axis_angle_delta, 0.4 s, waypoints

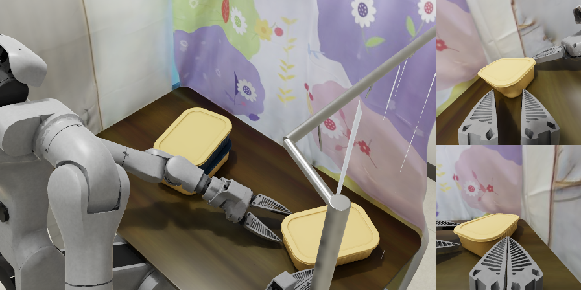R 451 -430 45, 97 -4 -22, -4 -100 -1, 0. L 506 -259 36, 43 -82 -38, -89 -32 -31, 74. Camera -289 -806 1255, 51 51 -69, 71 -70 0

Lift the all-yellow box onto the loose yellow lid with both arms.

right position: 1.5 1.5 -0.2; rotation: -0.44 0.29 0.85 0.3
left position: 0.2 -1.8 -0.2; rotation: -0.66 -0.67 0.33 0.2; gripper: 7.5
